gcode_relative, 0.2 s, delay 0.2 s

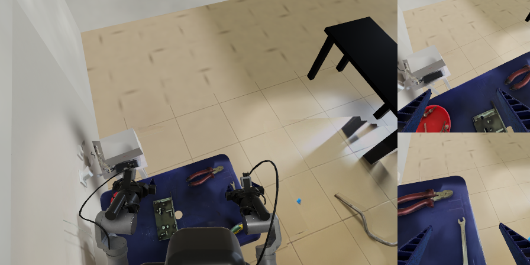R 434 -213 115, 78 13 -61, 14 -99 -2, 103. L 436 223 242, 80 -11 -60, -13 -99 0, 103. Camera 50 -15 1295, 49 -1 -87, -3 -100 0

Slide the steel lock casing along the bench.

T2 G91 G1 X-7.8 Y-16.5 Z-22.9 A0.2 B3.5 C3.1 S103.4
